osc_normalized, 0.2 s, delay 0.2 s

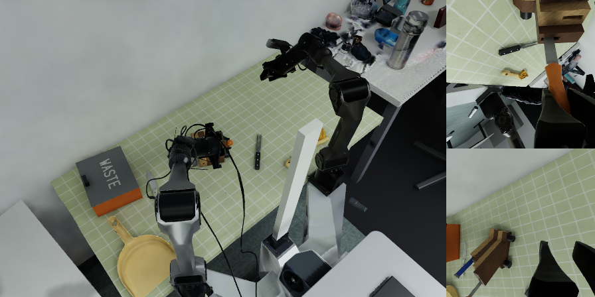R 371 -343 232, 50 29 -82, -23 -87 -45, 33. L 246 -40 198, 6 -80 -59, 73 -37 58, 22. Camera -321 443 1147, 47 -39 -79, -64 -77 0

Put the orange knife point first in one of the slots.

[0.000, 0.000, 0.000, 0.000, 0.000, 0.000, 0.34, 0.019, -0.014, -0.036, 0.000, 0.000, 0.000, 0.78]
